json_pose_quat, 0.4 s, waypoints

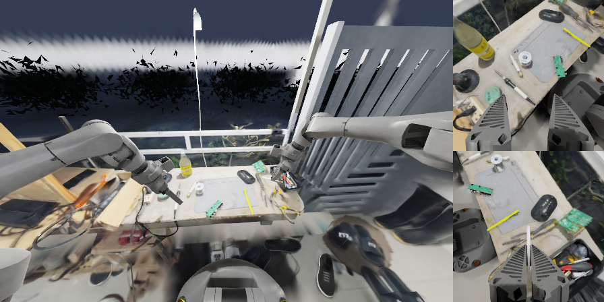R 587 -246 126, 10 24 -96, 93 -37 0, 8. L 458 296 136, 24 -20 -95, -65 -76 0, 119. Base. Camera 45 27 666, 84 1 -54, 1 -100 0
{"right": {"position": [0.587, -0.246, 0.126], "rotation": [0.075, -0.820, -0.557, -0.110], "gripper": 0.008}, "left": {"position": [0.458, 0.296, 0.136], "rotation": [0.052, 0.928, -0.340, 0.147], "gripper": 0.119}, "base": [0.000, 0.000, 0.000]}

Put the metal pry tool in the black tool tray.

{"right": {"position": [0.623, -0.307, 0.130], "rotation": [0.048, -0.927, -0.347, -0.132], "gripper": 0.000}, "left": {"position": [0.457, 0.296, 0.136], "rotation": [0.052, 0.928, -0.340, 0.146]}}
